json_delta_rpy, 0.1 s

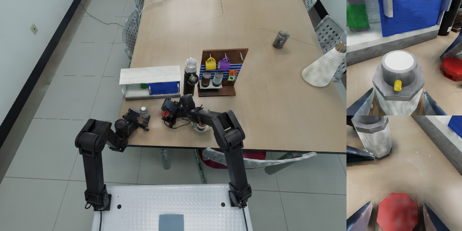R 450 16 16, 32 75 -58, 92 -39 0, 63. L 447 139 21, 82 -52 -23, -53 -84 0, 62. Camera -88 -31 921, 50 0 -87, -3 -100 -2

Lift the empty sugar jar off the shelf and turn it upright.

{"left": {"position": {"x": -0.2, "y": -0.1, "z": -0.5}, "grip": 0.72}}
